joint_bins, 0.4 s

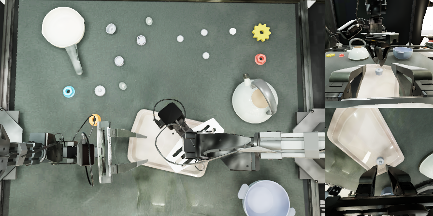R joints 1 15 16 -1 59 50, -7 -82 53, 0 -1 -100, 64 -77 0, 22. L joints -5 27 59 -5 -90 1, -9 43 96, 2 -100 8, -100 -2 0, 51. Camera 7 17 856, 11 -3 -99, 0 -100 3

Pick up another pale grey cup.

111 133 109 123 138 93 117 98 129 122 98 132 131 255
